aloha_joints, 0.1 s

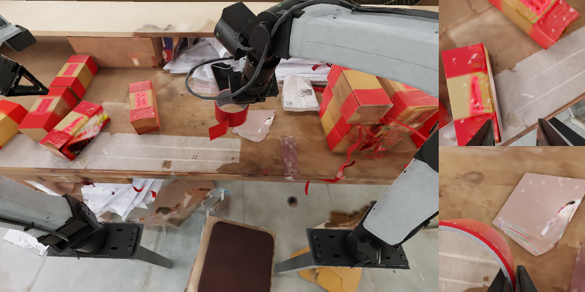R joints 45 103 92 -61 15 33, 317 -54 175, 40 4 -91, 15 -99 3, 7. L joints 38 85 90 -84 28 65, 268 420 251, 42 -26 -87, -50 -86 2, 30. Camera -82 1 553, 56 3 -83, 3 -100 -1
[0.662, 1.484, 1.568, -1.461, 0.483, 1.135, 0.30, 0.789, 1.790, 1.608, -1.060, 0.264, 0.584, 0.07]

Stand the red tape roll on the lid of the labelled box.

[0.662, 1.484, 1.568, -1.461, 0.483, 1.135, 0.31, 0.704, 1.685, 1.586, -1.095, 0.223, 0.476, 0.00]
